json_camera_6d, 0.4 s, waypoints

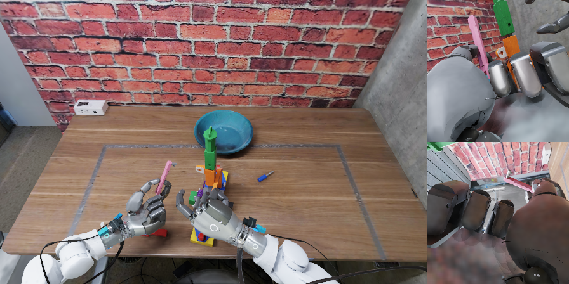R -59 145 716, -48 -48 74, 59 45 67, 46, tips -24 -128 249, -21 -184 250, -3 -137 150, 18 -140 143, 34 -151 127. L -154 116 782, 46 -88 -9, 79 37 49, 10, tips -41 156 233, -41 173 233, -19 146 142, 0 150 131, 19 159 122. Camera 890, 0 -66 -75
{"right": {"position": [-0.059, 0.145, 0.716], "rotation": [0.652, -0.755, -0.067, 0.590, 0.450, 0.670], "gripper": 0.046, "thumb": [-0.024, -0.128, 0.249], "index": [-0.021, -0.184, 0.250], "middle": [-0.003, -0.137, 0.150], "ring": [0.018, -0.140, 0.143], "little": [0.034, -0.151, 0.127]}, "left": {"position": [-0.154, 0.116, 0.782], "rotation": [0.398, 0.298, -0.868, 0.792, 0.365, 0.488], "gripper": 0.010, "thumb": [-0.041, 0.156, 0.233], "index": [-0.041, 0.173, 0.233], "middle": [-0.019, 0.146, 0.142], "ring": [0.000, 0.150, 0.131], "little": [0.019, 0.159, 0.122]}}

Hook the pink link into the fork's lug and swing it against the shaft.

{"right": {"position": [0.008, 0.156, 0.712], "rotation": [0.721, -0.517, 0.462, 0.254, 0.817, 0.518], "gripper": 0.048, "thumb": [-0.024, -0.129, 0.249], "index": [-0.020, -0.183, 0.250], "middle": [-0.003, -0.137, 0.150], "ring": [0.018, -0.140, 0.143], "little": [0.034, -0.151, 0.127]}, "left": {"position": [-0.149, 0.115, 0.786], "rotation": [0.473, 0.473, -0.744, 0.706, 0.302, 0.641], "gripper": 0.000, "thumb": [-0.041, 0.155, 0.234], "index": [-0.041, 0.174, 0.233], "middle": [-0.019, 0.146, 0.142], "ring": [0.000, 0.150, 0.131], "little": [0.019, 0.159, 0.122]}}
